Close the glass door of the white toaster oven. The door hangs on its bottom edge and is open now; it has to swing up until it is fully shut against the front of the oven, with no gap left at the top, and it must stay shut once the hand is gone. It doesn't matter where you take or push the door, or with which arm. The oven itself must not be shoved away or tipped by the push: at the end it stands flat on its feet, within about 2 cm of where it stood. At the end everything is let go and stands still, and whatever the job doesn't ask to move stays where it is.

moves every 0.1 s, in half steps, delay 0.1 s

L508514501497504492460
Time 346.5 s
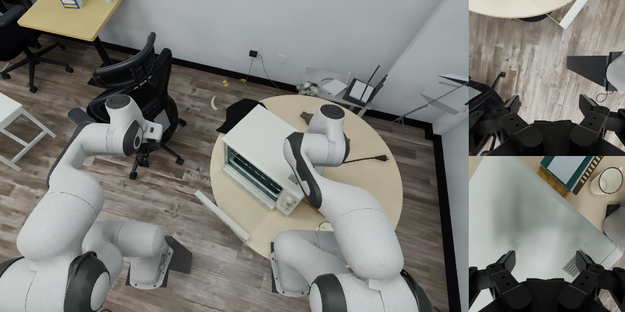C563 R572721357499600497497497400085e568635241 L419722365500600499495499400085e412635248

L516530501495506484460
L538566503491514467460
L557600505486520451460
L575638508481526437460
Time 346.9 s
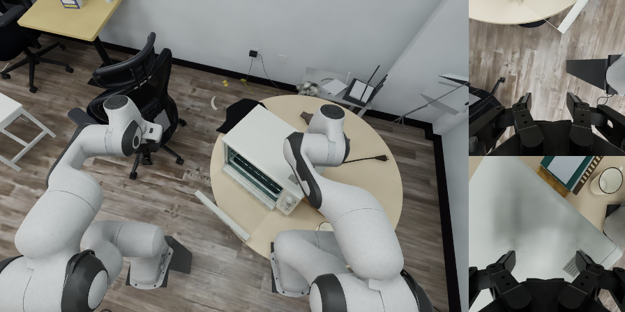C563 R572721357499600497497497400085e568635241 L423726364511599497490498401042e410634252

L583660511476530428460
L587672513473532424473
L584676517474532426489
L580678521474532428500
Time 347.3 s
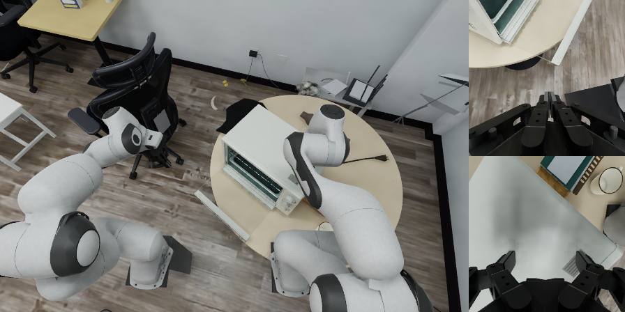C563 R572721357499600497497497400085e568635241 L436747363547586482472495404001e408630275

L577676528476534430500
L573666530476534434500
L567658532477532438499
L553630532482524451499
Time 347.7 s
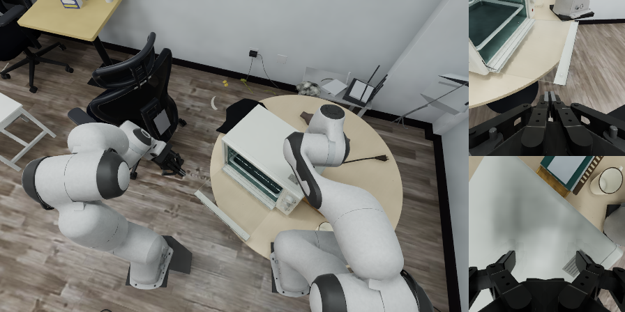C563 R572721357499600497497497400085e568635241 L448769363569562464456497410001e415635311

L545602528487518461499
L530560526492510473499
L518524523498504482499
L510500519501498488499
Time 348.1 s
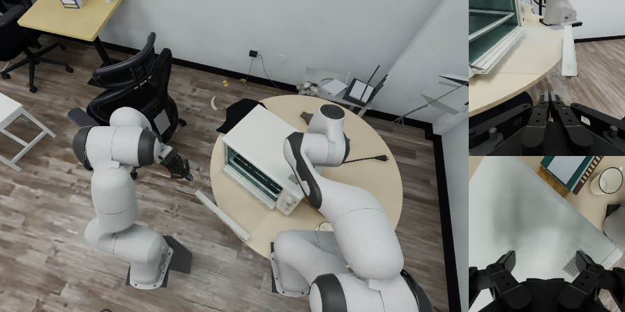C563 R572721357499600497497497400085e568635241 L452783365573550453447497415001e423647334

L507488515503496490499
L507488509503496490499
L508490505501496492499
L506494503501496494499
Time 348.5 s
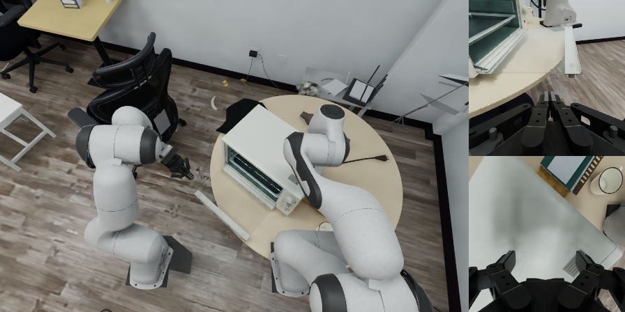C563 R572721357499600497497497400085e568635241 L452782366574548454448499415001e422649336

L506496503
L504498502
hold
hold
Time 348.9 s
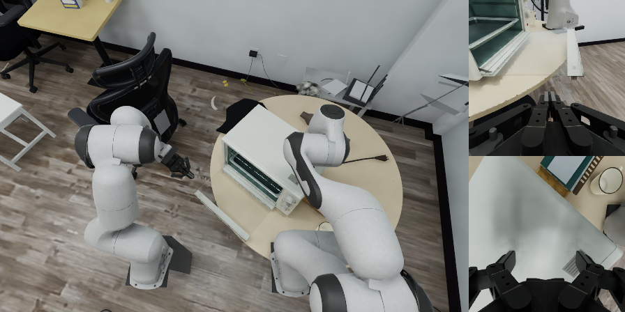C563 R572721357499600497497497400085e568635241 L453781367576547455449500414001e422649336

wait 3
L509512491
L521526484
L538540471
L549554460
L554558451
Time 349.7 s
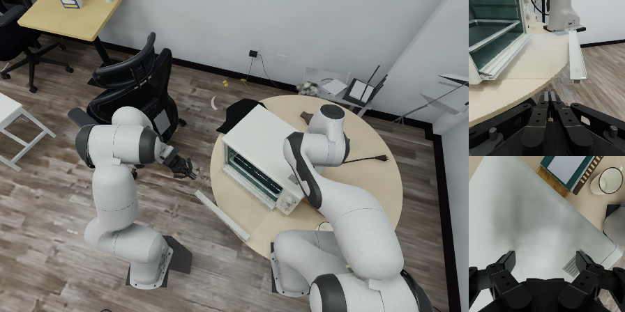C563 R572721357499600497497497400085e568635241 L458783365577546455449501414001e423649336

L554556447
L550544450
L544534452
L529510465501498506499
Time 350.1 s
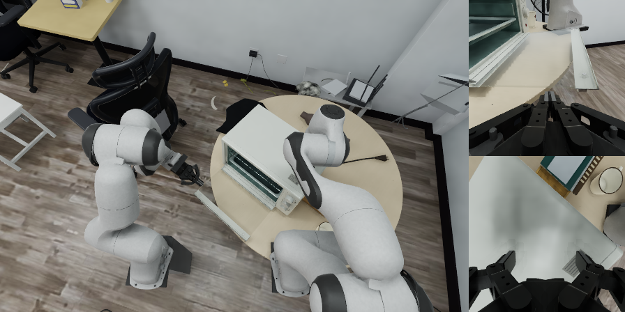C563 R572721357499600497497497400085e568635241 L467787358577545455449501414001e426650337

L518488474502496504499
L509460487502490504499
L509432493502484502499
L518402500500478500499
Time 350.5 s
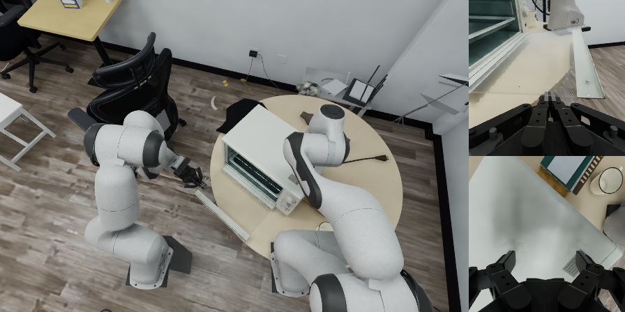C563 R572721357499600497497497400085e568635241 L469787356578545457451501413001e426648335

L525382506498472500499
L535372515496470498499
L542370522496468498499
L549380528496470496499
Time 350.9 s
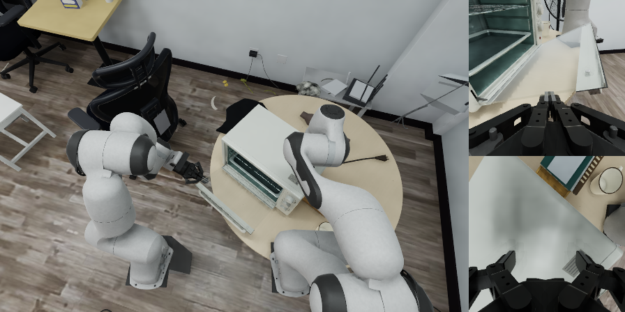C563 R572721357499600497497497400085e568635241 L473771361584543468464501407001e422639323

L555392531496470498499
L561408537496472498499
L566422543496474498499
L568436548496474500499
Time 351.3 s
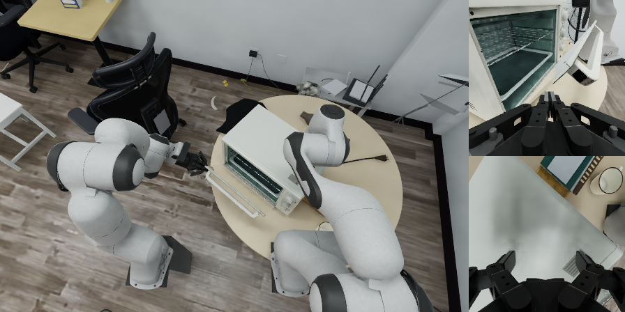C563 R572721357499600497497497400085e568635241 L481755368590539481479502402001e420633311

L569448552496474500499
L565464553496476502499
L561474553496478502499
L550484548496482502499
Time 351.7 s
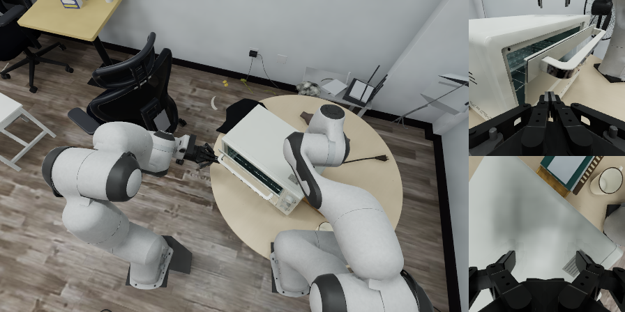C563 R572721357499600497497497400085e568635241 L491748376593537493491502400001e420632307

L542492543496486502499
L526500528494490503499
L517506517494494504499
L511512509494496504499
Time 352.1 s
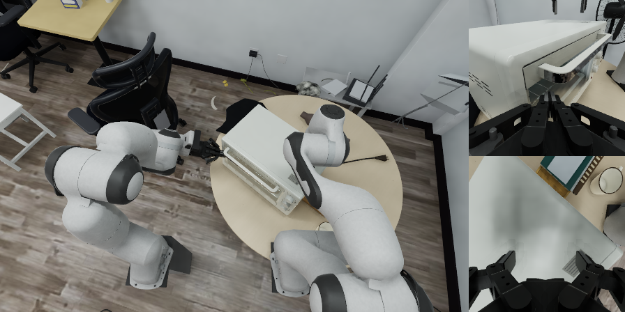C563 R572721357499600497497497400085e568635241 L495745381593536498497502400001e421632306

L509514507494498504499
L508514505494498504499
L508514505496498504499
L508512505
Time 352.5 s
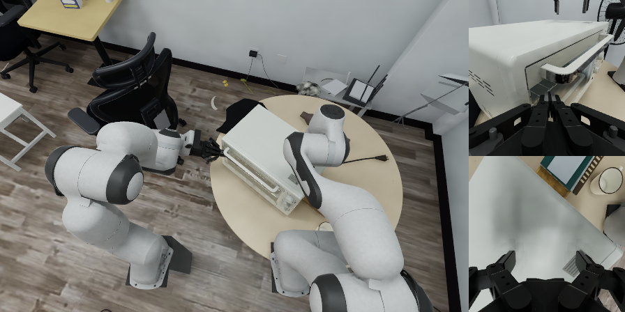C563 R572721357499600497497497400085e568635241 L495745381593537498498501400001e421632306

L508510505
L504508504
L502506504
L502506504
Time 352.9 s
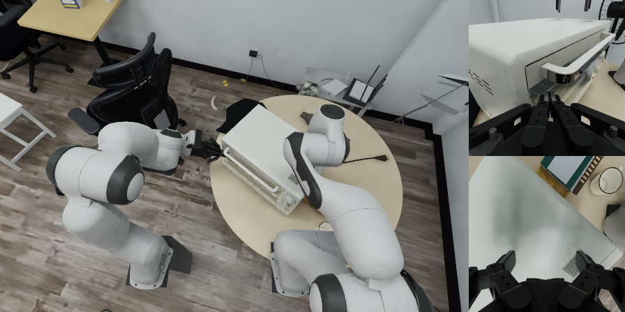C563 R572721357499600497497497400085e568635241 L496746381593537498498500400001e422632306

L502506504
L502506504
L502506504
L502506504
L502506504
L502506504
L502506504
L502504504
L490502501
L476500498
L443494491500500502540
L412488483500500502540
L387478472500502500540
L372468461500502498540
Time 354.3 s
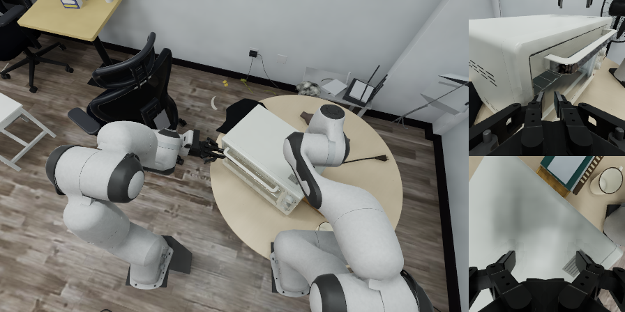C563 R572721357499600497497497400085e568635241 L489748383592540500500500400029e420632307

L387458451500504496540
L409454446502504496540
L445454444502506496530
L469460446502506496516
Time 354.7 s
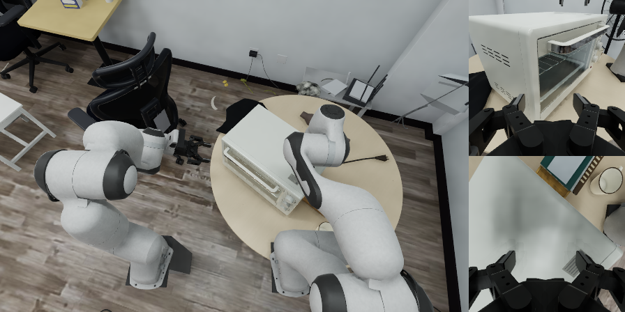C563 R572721357499600497497497400085e568635241 L476747383592540501501500400081e417631305

L484464449502508496500
L486468451500508496500
L486470453500508496500
L484470455500506496500
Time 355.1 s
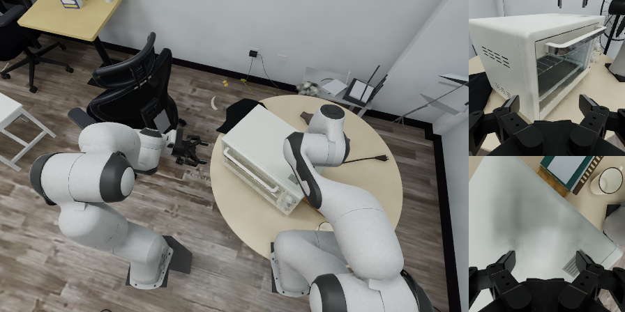C563 R572721357499600497497497400085e568635241 L475747381592540500500500400084e416630303

L485470463
L486470475
L491472489
L498478498
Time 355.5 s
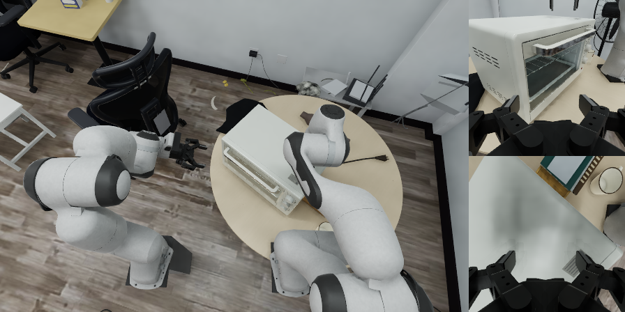C563 R572721357499600497497497400085e568635241 L473744376592538498498499400084e414630300

L502488504
L503498506
L503506506
L503510506
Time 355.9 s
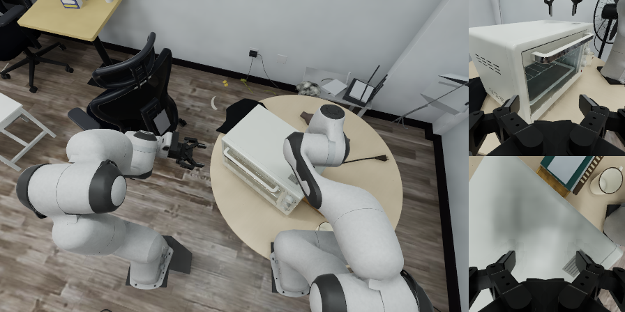C563 R572721357499600497497497400085e568635241 L473742376593538499499500400084e413629297

L503510506
L503510506
L503510506
L503510506
L503510506
L503508506
L503506506
L503502506
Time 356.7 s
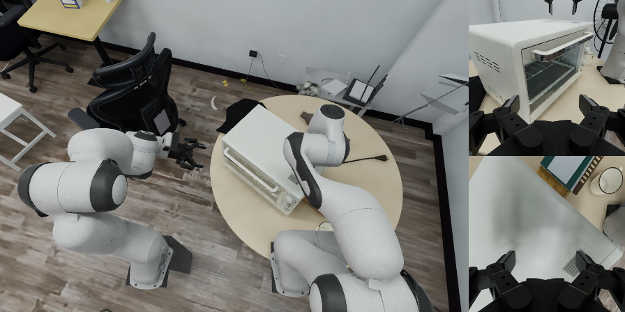C563 R572721357499600497497497400085e568635241 L473743376593538498498499400084e414629298

L502500504
hold
hold
hold
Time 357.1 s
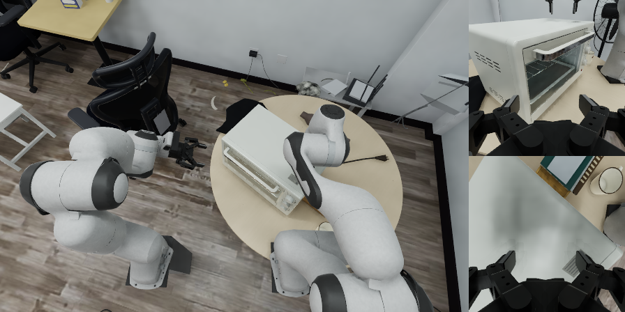C563 R572721357499600497497497400085e568635241 L473743376592538498498499400084e414629298

hold
hold
hold
hold
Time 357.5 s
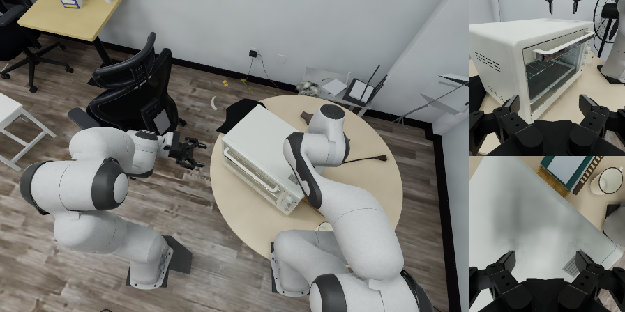C563 R572721357499600497497497400085e568635241 L473743376592538498498499400084e414629298

hold
hold
hold
hold
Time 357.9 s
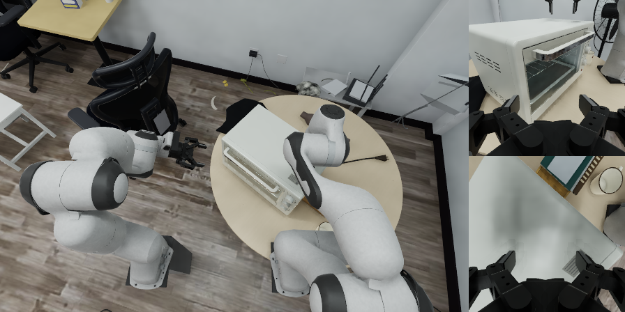C563 R572721357499600497497497400085e568635241 L473743376592538498498500400084e414629298

hold
hold
hold
hold
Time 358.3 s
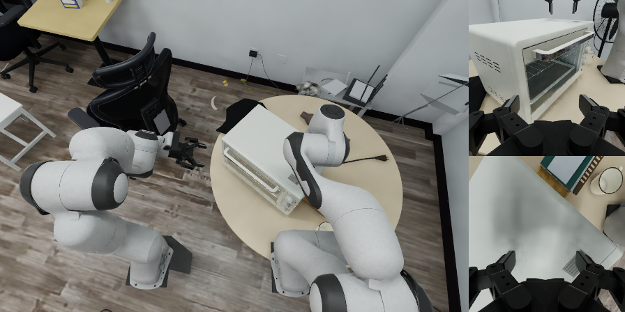C563 R572721357499600497497497400085e568635241 L473743376592538498498500400084e414629298

done
